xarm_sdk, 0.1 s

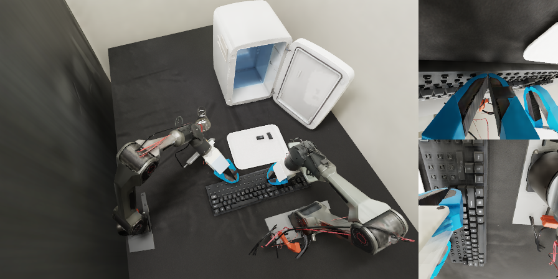R 168 -229 44, 3 1 -100, -96 -26 -3, 3. L 173 -76 31, -40 -56 -73, 64 -74 22, 0. Camera -135 26 955, 48 0 -88, -2 -100 -2
right.set_servo_cartesian([168.0, -229.3, 43.9, -178.1, -0.1, -74.7])
right.set_gripper_position(21)
left.set_servo_cartesian([172.7, -76.1, 31.0, 163.4, 40.4, 29.9])
left.set_gripper_position(0)

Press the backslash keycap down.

right.set_servo_cartesian([168.9, -229.3, 35.2, -176.8, -0.1, -74.7])
right.set_gripper_position(18)
left.set_servo_cartesian([171.7, -72.3, 9.4, 165.9, 39.1, 31.4])
